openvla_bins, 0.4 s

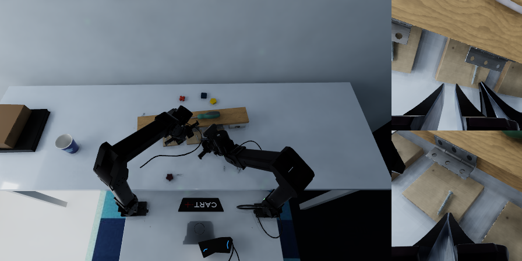R 33 50 1016, -57 -21 79, 70 -62 34, 1. L -40 33 979, 26 25 93, 84 -53 -9, 12. Camera 933, -1 -49 -87

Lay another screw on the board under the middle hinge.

128 128 128 128 128 128 6 107 146 115 120 89 91 35
